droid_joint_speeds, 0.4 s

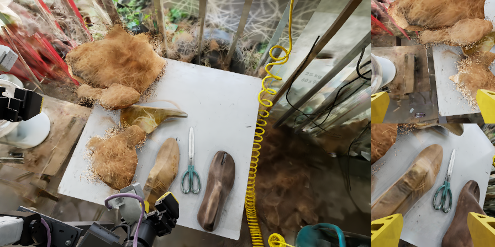R joints 80 98 69 -47 46 28, 178 10 134, 74 4 -67, 50 -70 51, 68. L joints 12 77 97 -81 6 10, 282 353 308, 49 0 -87, 0 -100 0, 94. Camera 158 -73 762, 36 12 -93, 31 -95 0

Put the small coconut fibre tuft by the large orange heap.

[0.16, 0.10, -0.12, 0.73, 0.24, -0.81, 0.28, 0.00, 0.00, 0.00, 0.00, 0.00, 0.00, 0.00]
